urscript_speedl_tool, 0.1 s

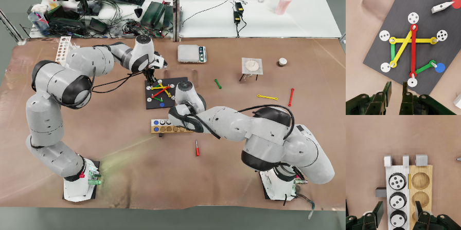R 49 1234 596, 0 100 0, 4 0 -100, 56. L -140 1154 808, 0 100 0, 59 0 -81, 22. Camera 1286, 0 89 45, 100 0 0

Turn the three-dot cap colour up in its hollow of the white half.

speedl(in_tool([0.002, -0.003, 0.018, 0.00, 0.00, 0.00]), a=5) # right
rq_move(94) # right
speedl(in_tool([0.000, 0.000, 0.000, 0.00, 0.00, 0.00]), a=5) # left
rq_move(191) # left
